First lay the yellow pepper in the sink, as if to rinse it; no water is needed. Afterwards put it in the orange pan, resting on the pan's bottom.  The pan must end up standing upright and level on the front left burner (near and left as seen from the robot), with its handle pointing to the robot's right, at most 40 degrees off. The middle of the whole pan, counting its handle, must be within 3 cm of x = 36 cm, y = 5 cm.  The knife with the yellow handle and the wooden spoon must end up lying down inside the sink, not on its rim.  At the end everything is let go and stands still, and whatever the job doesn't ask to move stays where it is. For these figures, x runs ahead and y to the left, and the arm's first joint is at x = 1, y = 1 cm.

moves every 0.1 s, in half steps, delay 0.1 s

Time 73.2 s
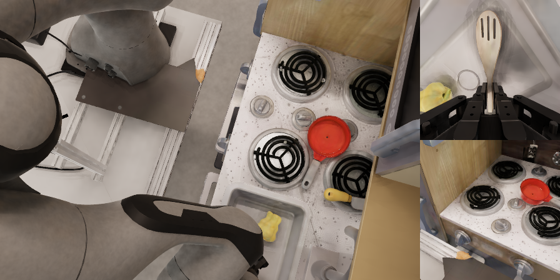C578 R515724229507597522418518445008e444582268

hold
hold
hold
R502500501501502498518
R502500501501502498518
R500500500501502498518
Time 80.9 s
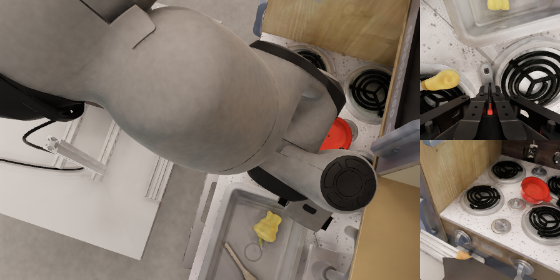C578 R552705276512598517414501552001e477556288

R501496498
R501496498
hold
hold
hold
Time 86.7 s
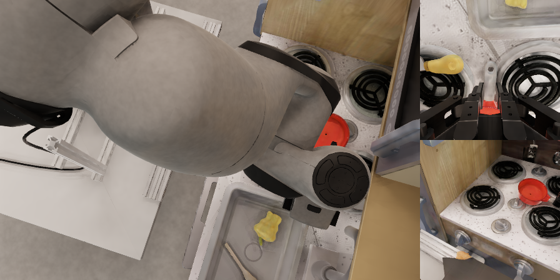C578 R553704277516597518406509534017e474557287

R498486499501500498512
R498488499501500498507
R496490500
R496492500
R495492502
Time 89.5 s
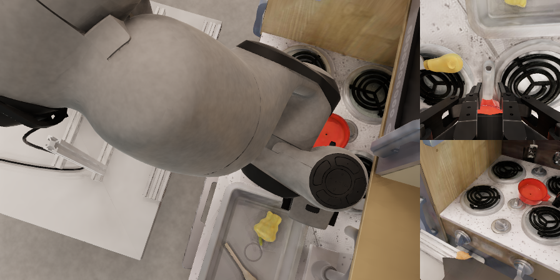C578 R553704278517597519407510534023e473556287

R514508493
R515508491
R514506493
R513506495
R512504498
R506506500
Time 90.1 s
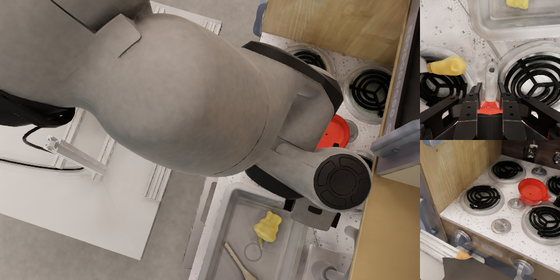C578 R554704277516597518407509536023e475557287

R504506502
R502506501
R502504501
hold
hold
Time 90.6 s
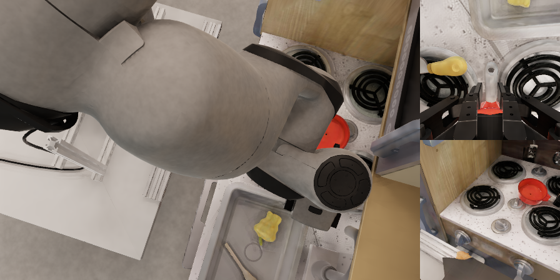C578 R554705277517597519407509536023e475557286

hold
hold
hold
hold
hold
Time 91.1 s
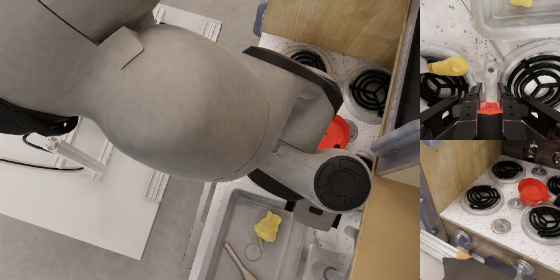C578 R555705277517597519407510536023e475558286

hold
hold
R500498504
R500498504
R500498504500500500477
R500498504500500500477
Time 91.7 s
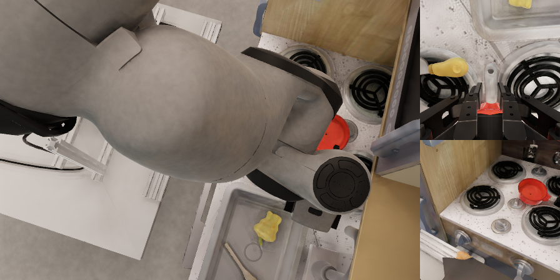C578 R555705276518597518407510536023e475558286

R499500502500500500478
R497500501500500500482
R497500501500500500482
R497500501500500500482
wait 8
R496492498
R495486496
R490468504501502498490
R483452510502504496490
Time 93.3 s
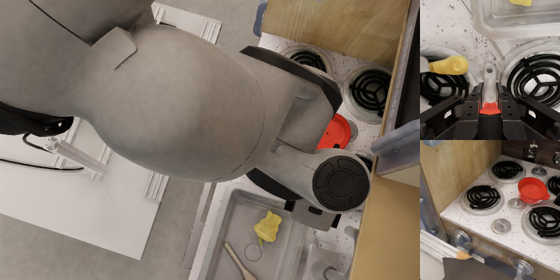C578 R555704277518596519408511537018e473557286

R474444543502508496490
R463442569501510498490
R451454603493510506490
R444466626488510513490
R437480634481508527490
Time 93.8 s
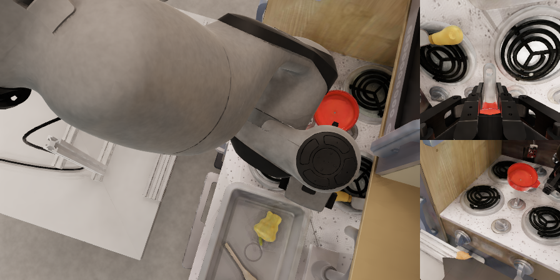C578 R555695288525594522410514542018e467552291

R432490630474504537490
R432504598467500543490
R438514568464496546490
R451522530467496538490
R471520508473498528490
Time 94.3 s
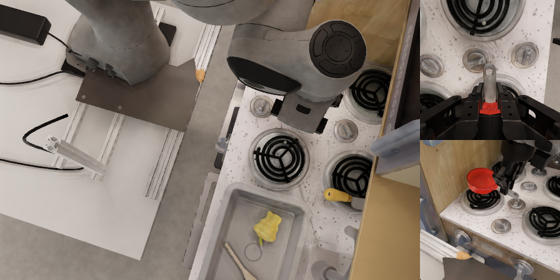C578 R546694313510598516409503541018e474542310

R487514488481500516490
R493510480489500511490
R499504476493502506490
R505500478496502505490
R507496483
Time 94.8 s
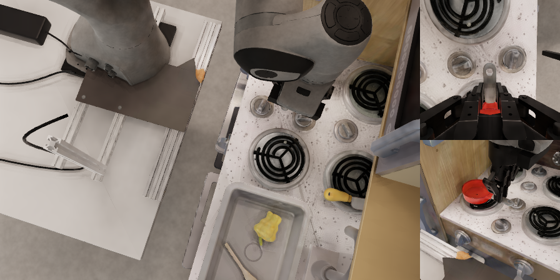C578 R542698316500600506408497540018e481541318

R510496487
R509496489
R509496489
R508496490
R507496494
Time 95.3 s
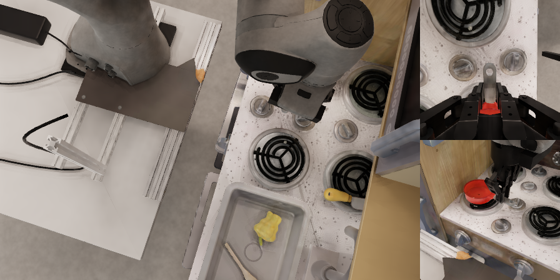C578 R542698315499600506409497540018e481541318

R505498498
hold
hold
hold
hold
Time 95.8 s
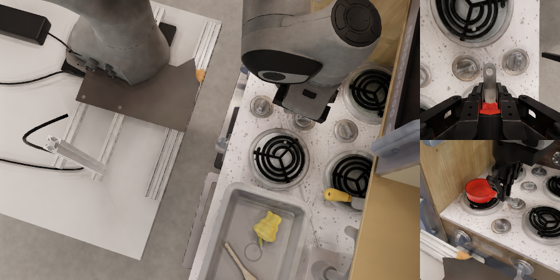C578 R543697314498600505409496540018e481542318

R498500499500500500516
R498500499500500500516
R498500499500500500516
R498500499500500500510
R496494498500498504500
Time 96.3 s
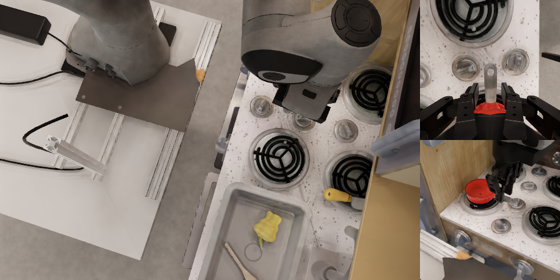C578 R543697314498600505409496540033e481541318

R496486498503498508500
R493472497507490516500
R490458492511480522500
R473460482514452519500
R456470476516428513500
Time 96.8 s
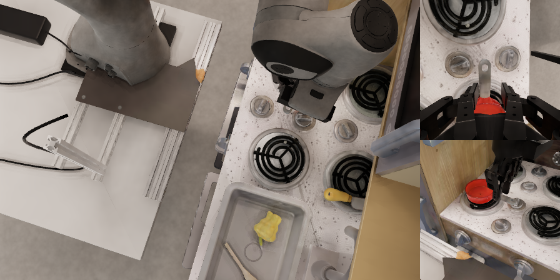C578 R542695316489599510408486536033e480541320

R440488473519406506500
R429504473520394499500
R433516479519388495500
R436524487518384492500
R448530494515382489508
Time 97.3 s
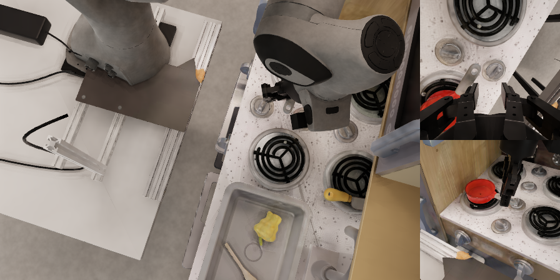C578 R534692312480597514403483482033e478539326

R465532501515380484508
R483536510519380480512
R495538524524380478505
R502540533526382478509e492520419
R505542536526386478505e497524417
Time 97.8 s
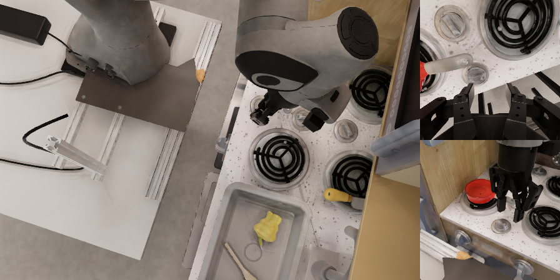C578 R526697308478598501448489415045e477540321

R505542535522394479506
R506544533517402479500
R509542532514418482500
R509542530510430485500
R512534529511448489500
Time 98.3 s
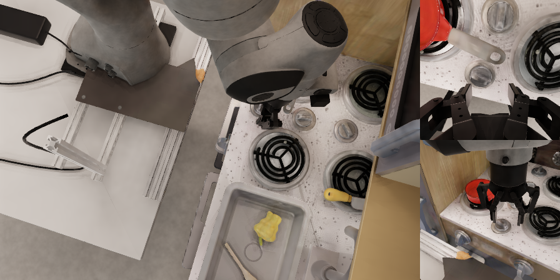C578 R526704309488599496507496400051e478543310

R516526524508464490500
R520518519509480493500
R521512517509490493500
R519508516509494495500
R516506515509496495500
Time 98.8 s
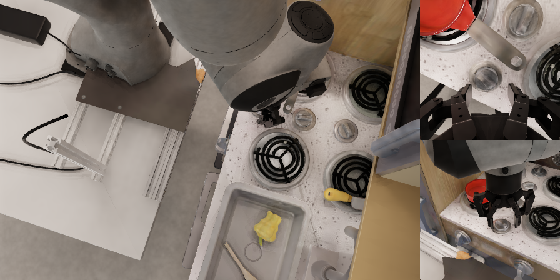C578 R526707311491599495525497403051e480546306

R515506517507496494500
R513506516509496495500
R511506515508498497500
R509506510505498498500
R506504507
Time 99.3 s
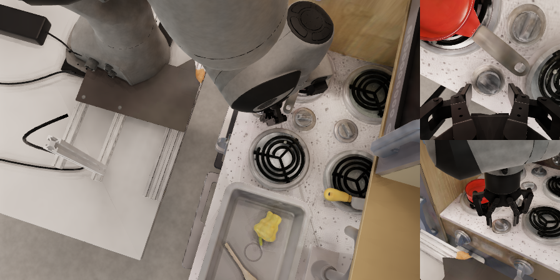C578 R527707312493600496527498404051e481547305

hold
hold
hold
R497498497
R497498497
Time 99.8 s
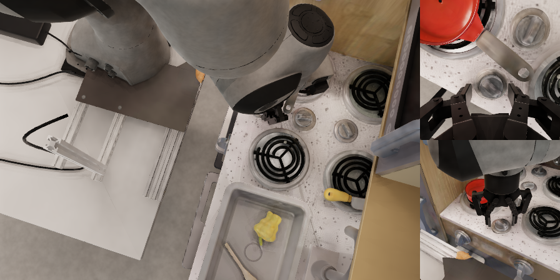C578 R528708313493600498527500404051e481548302

R497498497
R499498497
R499496497
R499496497
R499496497
R499496497
R499498497
R499498497
R499498497
R499498497
R499498497
R500498496498500499492
R502498494498500499492
R504498495498500499487
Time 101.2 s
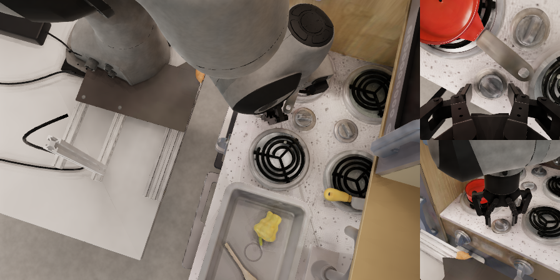C578 R528708313493600498528500404048e481548302

R504498495500500500494
R504498495500500500491
R503498497
R503498499500500500493
hold
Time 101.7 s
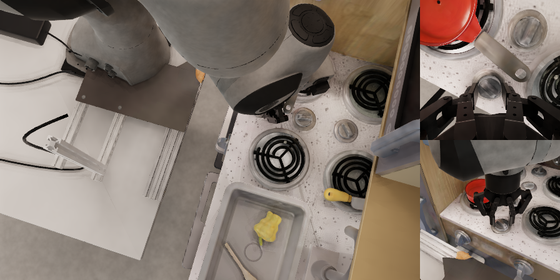C578 R529708312494600498528500404035e481548303

R501500498499500502493
R502500496499502502494
R502500496499502502494
R502500496499500502494
hold
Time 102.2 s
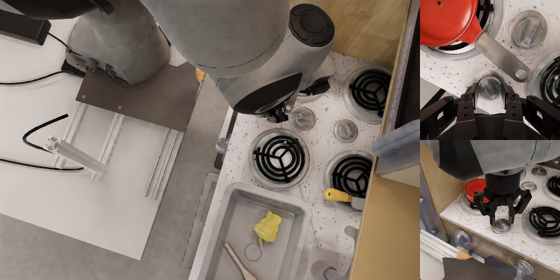C578 R529708313494600498527500404032e481548303

hold
hold
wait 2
R502500496499508502490
R500500496499514502490
R502500496499534502490
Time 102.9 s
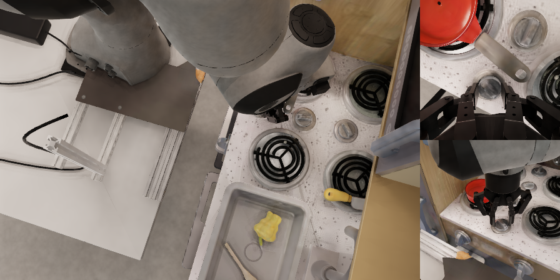C578 R529708313494600498527500404032e481548303

R502500496497552501490
R502500496498578499490
R502500496498594499490
R502500496498606499490
R502500496498610499490
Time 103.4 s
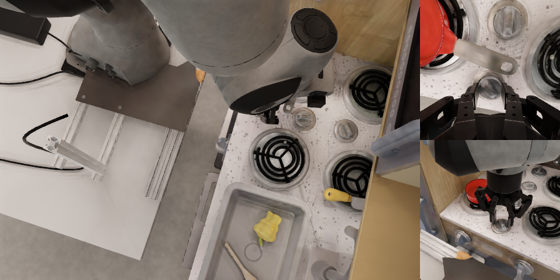C578 R529708313493600501489500401032e481547303

R502500496498608499490
R502500496498604499490
R502500496499586497490
R502500494499572497490
R502500494501550498490
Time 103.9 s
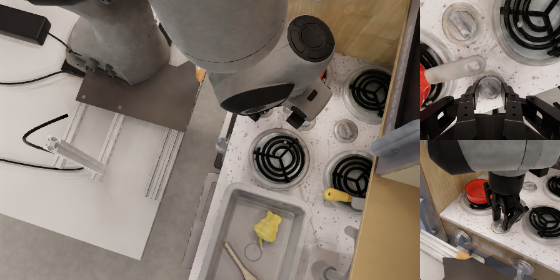C578 R529708313494600504436499423032e482547305

R502500494500536500490
R502500494500524500490
R502500494500516500490
R502500494498512499490
R502500494498510499490
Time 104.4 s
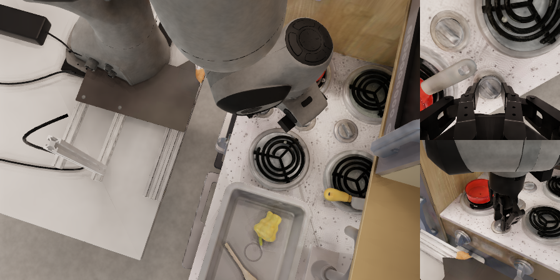C578 R528708313495600505422500437032e482547305

R502500494498508499490
R502502496498506499490
R492500499500504500505e501504492
R491502505502504501505
R491502505502504501505e501506487
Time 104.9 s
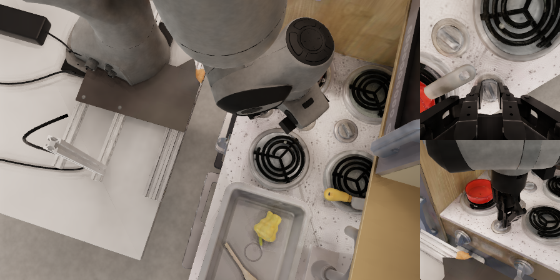C578 R529707311496600504421499439022e482546306

R491502507
R491502507
R492502510e503506488
R492502510e505506489
R492502510e505506489
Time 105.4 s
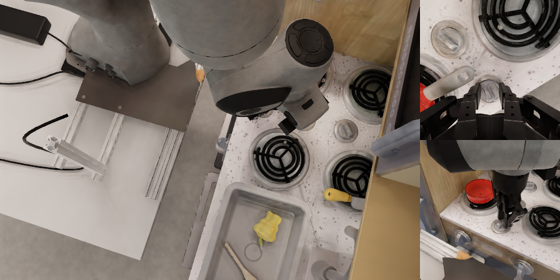C578 R529707311496600504420500439027e482546306

R490504509e506506490
R490504509e506506490
R493504506e508508490
R497504503e510508491
Re510508491
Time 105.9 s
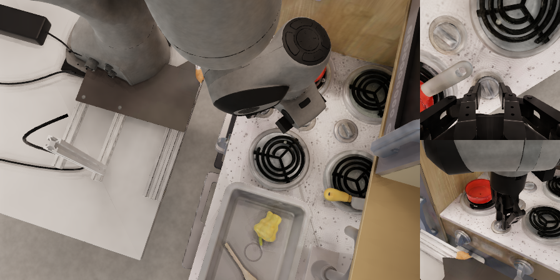C578 R528707312496600505420500440027e481546306

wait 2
R502502501502488501500
R502502501502478501500
R503500503502452501500
R506498502502430501500
R506498500503414499500
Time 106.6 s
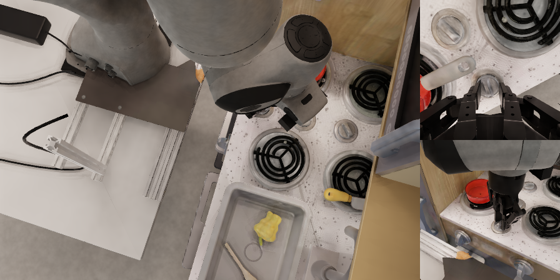C578 R528707313495600504428499431027e481546306

R509500499503406499500
R510500497503412499492
R512502496503422499492
R514502497503444499488
R515502495503460499495
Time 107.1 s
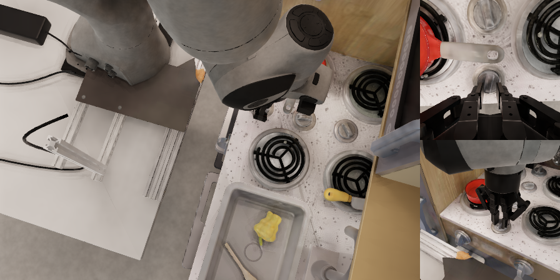C578 R527706313493600500472498404019e480546306

R515502495503476499493
R515502495503484499500
R514502493503490499500
R513504495504492500500
R513504495504492500500
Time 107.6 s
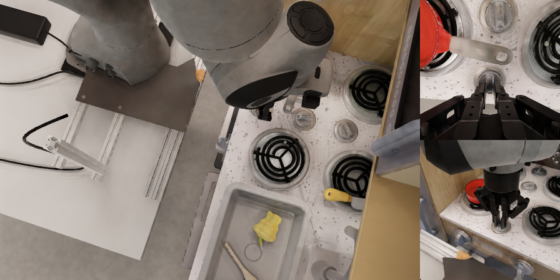C578 R527706313493600499482498402012e480546306

R513504495504494500500
R513504495
R510502496
R510502496
R510502497
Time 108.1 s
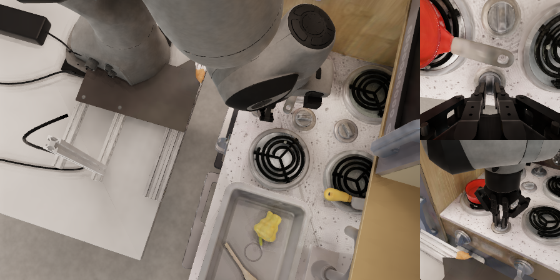C578 R528706313493600500486499401012e479546305

R510502497
R510502497
R505500498500500500512
R500500500500500500512
R500492500502502501512
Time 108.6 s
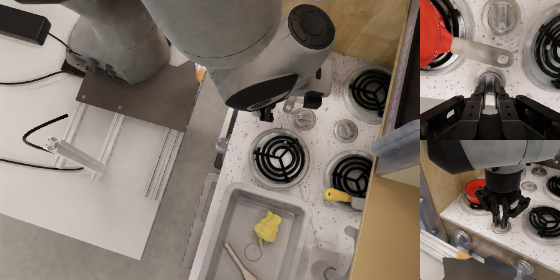C578 R528706313493600500486499401018e479546305

R497486503506502502500
R493474495509512506506
R487464488510520508506
R479466461503542508506
R469474438497560507500
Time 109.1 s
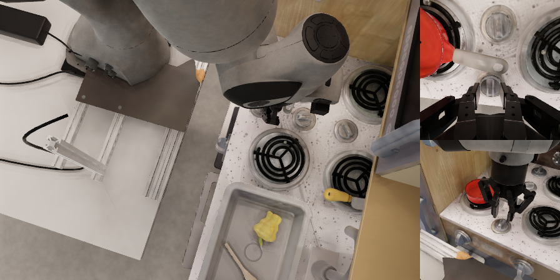C578 R530704313492599506481504402030e476545305

R464486414490576509500
R466494404488586508500
R474496401486594507500
R481494399489598506500
R487494400492600503500
